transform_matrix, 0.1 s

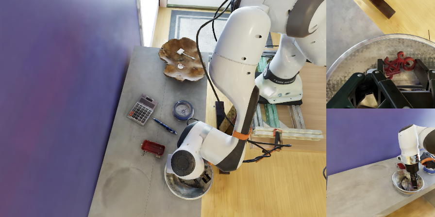R 334 403 52, -27 -19 -94, -67 74 5, 51. Camera 470 595 937, 3 -46 -89, -100 -7 0
matrix: -0.687 -0.673 -0.273 0.334 -0.648 0.738 -0.187 0.403 0.327 0.049 -0.944 0.052; gripper: 0.051

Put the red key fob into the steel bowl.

matrix: -0.707 -0.668 -0.233 0.343 -0.635 0.744 -0.208 0.404 0.313 0.001 -0.950 0.040; gripper: 0.011
